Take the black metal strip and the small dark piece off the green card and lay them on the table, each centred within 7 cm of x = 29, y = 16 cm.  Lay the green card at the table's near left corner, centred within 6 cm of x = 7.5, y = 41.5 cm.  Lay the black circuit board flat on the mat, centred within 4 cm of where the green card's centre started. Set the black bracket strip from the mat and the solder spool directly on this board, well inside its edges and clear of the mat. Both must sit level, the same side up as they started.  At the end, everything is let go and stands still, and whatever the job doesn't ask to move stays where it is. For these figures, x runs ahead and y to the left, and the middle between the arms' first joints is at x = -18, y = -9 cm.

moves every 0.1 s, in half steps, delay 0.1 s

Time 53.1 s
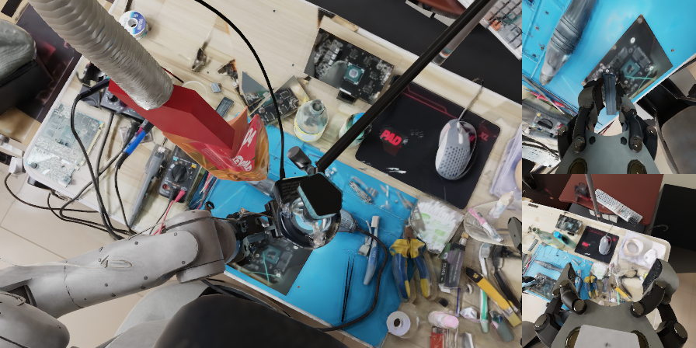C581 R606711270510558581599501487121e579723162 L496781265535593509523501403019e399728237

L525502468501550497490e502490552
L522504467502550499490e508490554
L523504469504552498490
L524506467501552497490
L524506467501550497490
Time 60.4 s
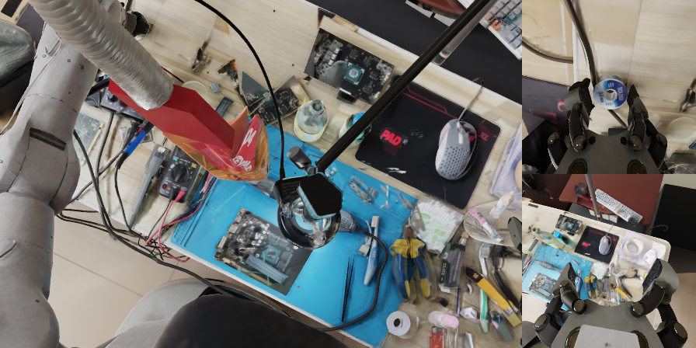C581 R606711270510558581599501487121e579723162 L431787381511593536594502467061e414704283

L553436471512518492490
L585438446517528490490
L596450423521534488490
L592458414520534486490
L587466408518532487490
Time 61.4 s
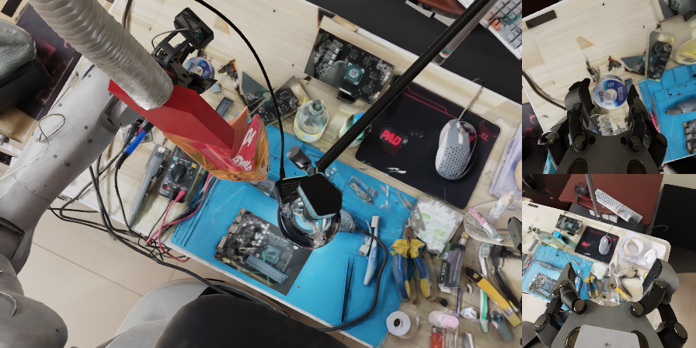C581 R606711270510558581599501487121e579723162 L472764344545579541569499427061e393717258

L545514375496526506490
L531524375495524509490
L521536371494522510490
L516540371494520512490
L515542369493520514490e494512454
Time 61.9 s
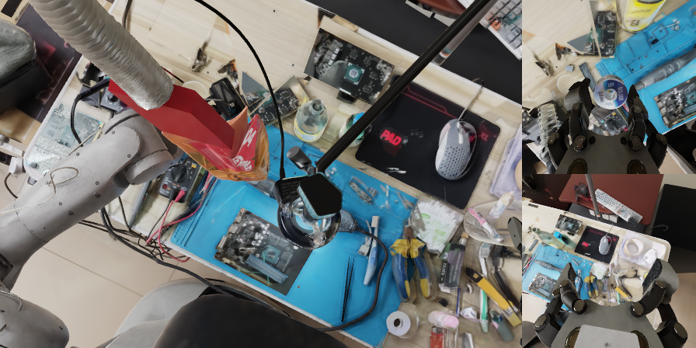C581 R606711270510558581599501487121e579723162 L482770312547584528552500414061e389719249

L522540368493518514490e502516457
L546530374494516512490
L564524379494518510490
L585512391494518507490
L594504400496516506490
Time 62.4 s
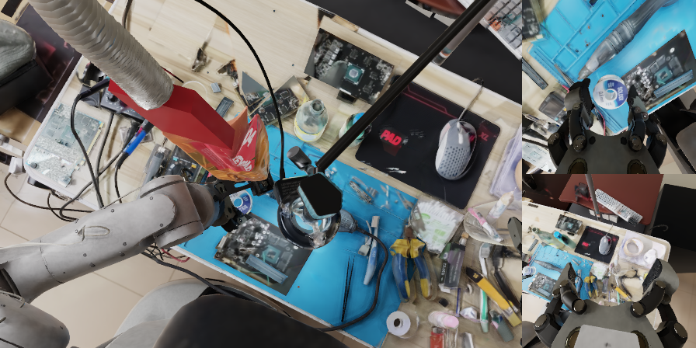C581 R606711270510558581599501487121e579723162 L491779281539590517538501407061e393724241

L600502404498516505490
L598504403500516504490
L571518426499512503490
L546530452499508503490
L518530482
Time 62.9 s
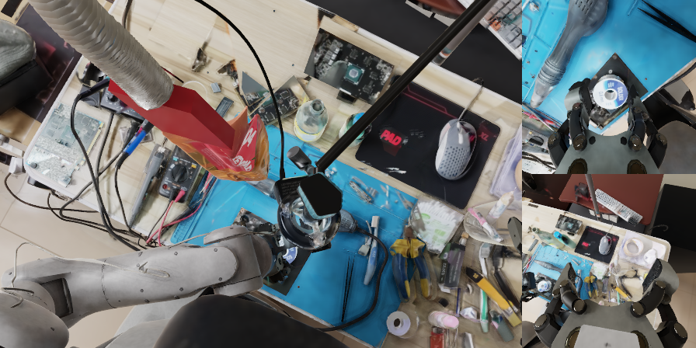C581 R606711270510558581599501487121e579723162 L512782259536593511526501404061e411731239

L508520494
L501510502
hold
hold
hold
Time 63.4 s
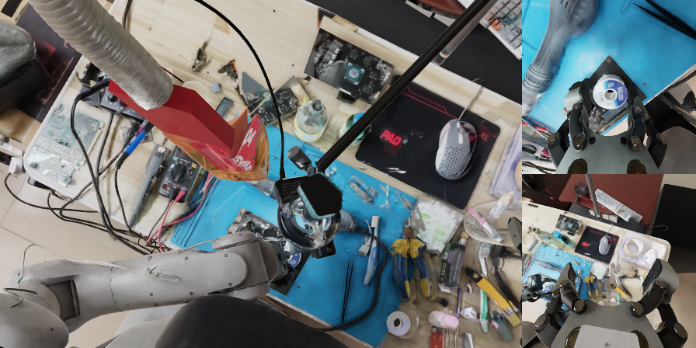C581 R606711270510558581599501487121e579723162 L513786258536593511525502403061e413732239

L502500499499500498514
L502500499500500500513
L500500500500500500510
hold
hold
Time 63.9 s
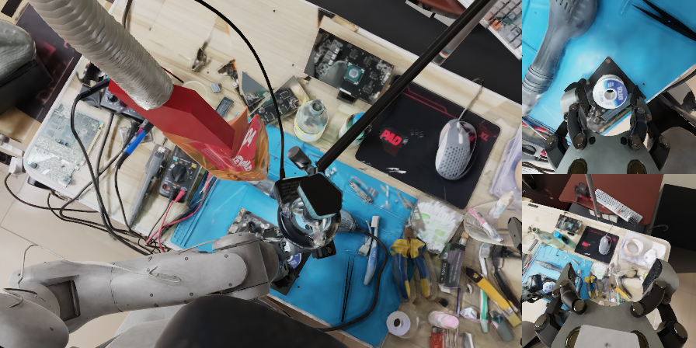C581 R606711270510558581599501487121e579723162 L514786258536593511525501403073e413732238

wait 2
L491478500
L483454497
L447448505502506495500
L414454514502514490500
L389468526504520489507
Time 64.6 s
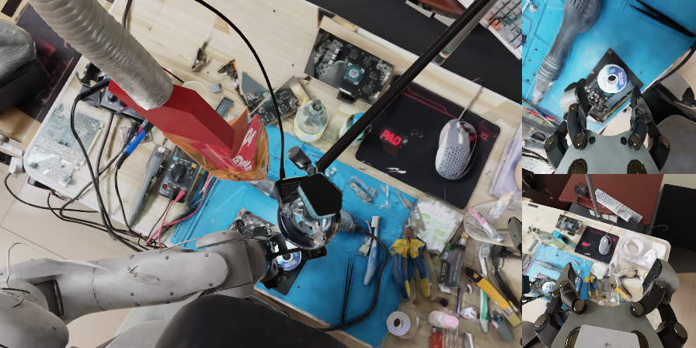C581 R606711270510558581599501487121e579723162 L506777258539591510522501402073e404728240

L385474528503522488507
L379482531503520488507
L381482530503520488500
L400486523501516493500
L424492516501512497500
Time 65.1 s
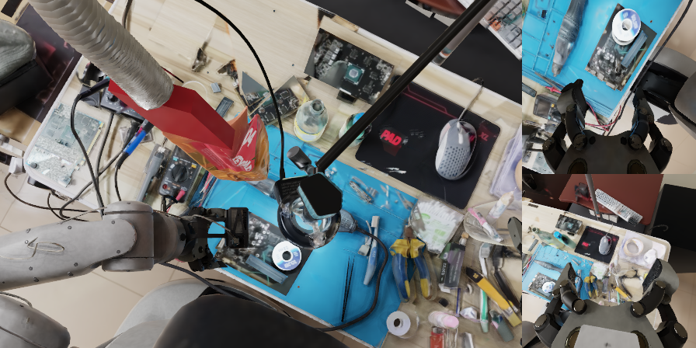C581 R606711270510558581599501487121e579723162 L479771265553585502503501400082e372705244

L461496507500506500500
L485500501
hold
hold
hold
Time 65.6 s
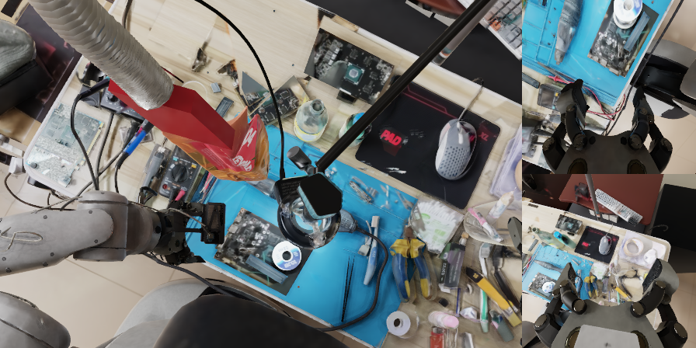C581 R606711270510558581599501487121e579723162 L472770266553585501499501400082e365693246

hold
hold
hold
hold
hold
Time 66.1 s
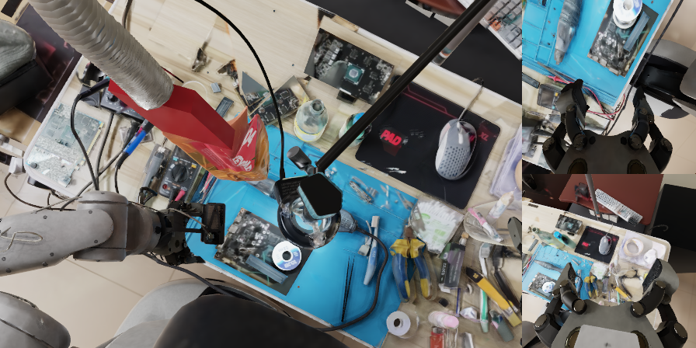C581 R606711270510558581599501487121e579723162 L472770266553585500499501400082e365693246

hold
hold
hold
hold
hold
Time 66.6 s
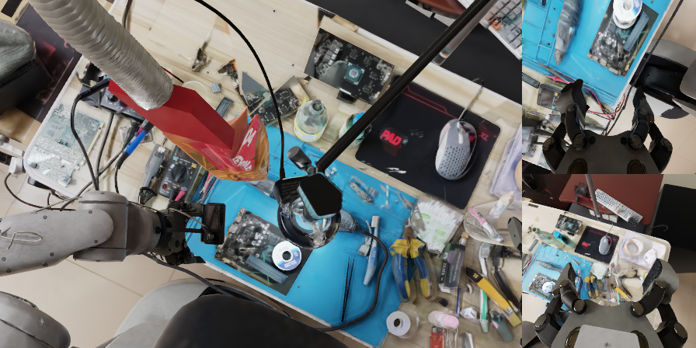C581 R606711270510558581599501487121e579723162 L472770266553585500499501400082e365693246

done
